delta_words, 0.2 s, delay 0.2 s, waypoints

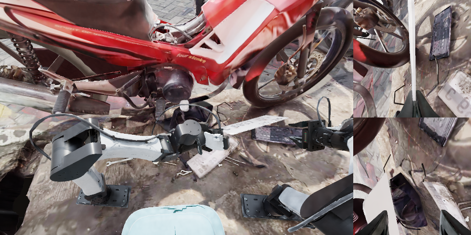R 424 562 300, -26 74 61, 5 65 -76, 49. L 144 554 304, 85 29 44, 14 69 -71, 2. Camera 834, -3 83 56, 100 4 0

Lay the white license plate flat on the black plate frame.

R left 93 up 67 near 30 tipaway 5 ccw 7 tipleft 2 open 1 L right 0 tipaway 0 close 2
